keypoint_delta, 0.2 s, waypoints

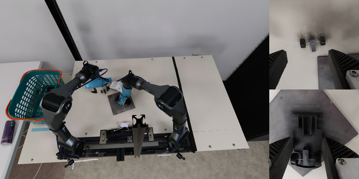R -75 888 439, -18 98 3, 41 5 91, 49. L -219 860 499, 3 99 11, 96 -6 28, 68. Camera 1061, -1 86 50, 100 1 0

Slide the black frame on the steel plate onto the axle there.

R494505504516499494476498482 L508507528494504498493497473
